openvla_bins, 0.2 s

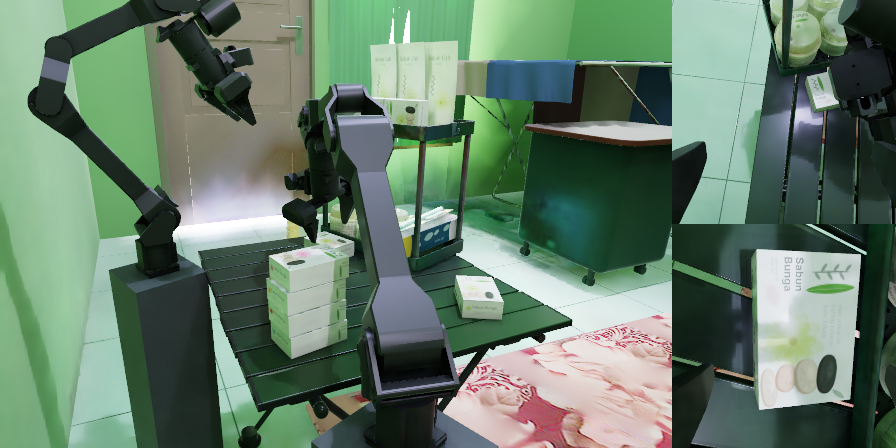R -14 9 964, 6 84 54, 70 -42 57, 86. L -185 -211 928, 48 71 52, 50 27 -83, 85. Camera 373, 0 -95 -31

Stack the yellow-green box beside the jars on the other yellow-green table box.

128 136 132 128 128 128 255 128 128 128 128 128 128 255
